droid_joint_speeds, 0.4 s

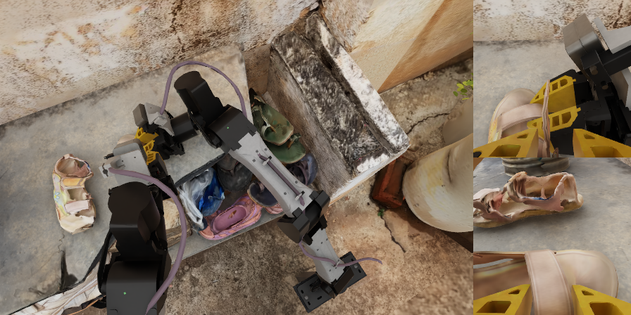R joints 16 130 145 -44 -62 -22, 484 58 35, 15 96 -22, 98 -17 -8, 23. L joints -27 91 113 -43 -13 -9, 420 56 107, 91 -21 -36, -20 -98 5, 21. Camera 147 -12 650, 32 -16 -93, -48 -87 -2

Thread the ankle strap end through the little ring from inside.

[0.00, 0.00, 0.00, 0.00, 0.00, 0.00, 0.83, 0.00, 0.03, 0.01, 0.02, 0.00, -0.02, 0.79]
